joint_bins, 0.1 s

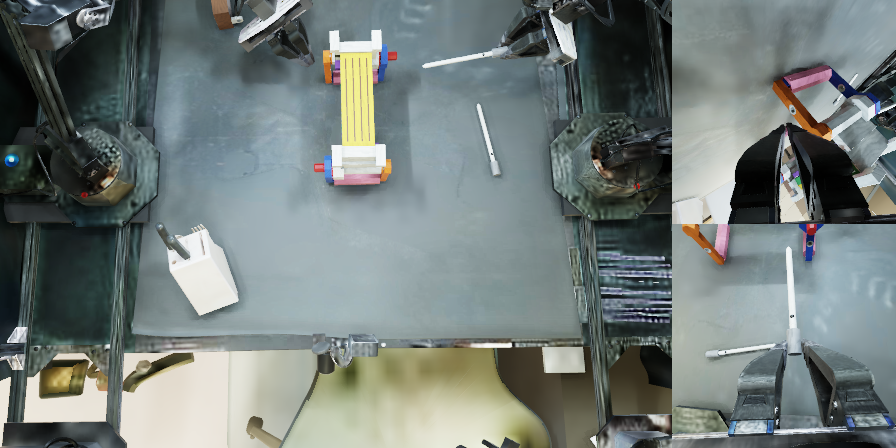R joints -74 -18 48 49 66 -99, 180 -262 138, -15 67 -73, 99 9 -13, 14. L joints 48 19 18 -55 58 -20, 198 82 74, -40 -59 -70, 29 -81 51, 0. Camera -291 28 1039, 18 1 -98, -1 -100 -1

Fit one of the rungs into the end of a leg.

129 133 132 137 119 115 0 128 128 128 128 128 128 0
